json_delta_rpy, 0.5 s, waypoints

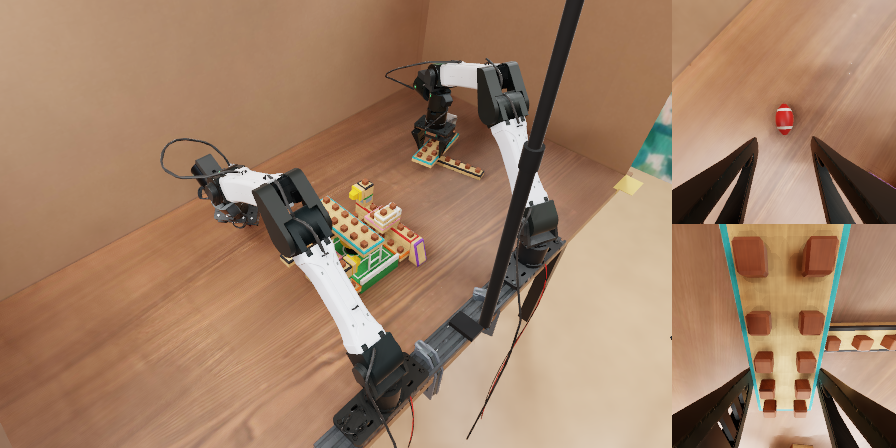R 429 -412 48, -1 3 -100, -98 -22 1, 63. L 559 159 60, 36 -44 -82, -77 -64 0, 54. Camera -251 601 912, 52 -48 -70, -68 -73 0

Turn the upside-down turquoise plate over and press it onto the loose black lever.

{"right": {"position": {"x": -2.7, "y": 0.8, "z": -4.1}, "rotation": {"roll": 0.0, "pitch": 0.6, "yaw": -0.1}, "grip": 0.53}, "left": {"position": {"x": -0.1, "y": 0.0, "z": -0.1}}}
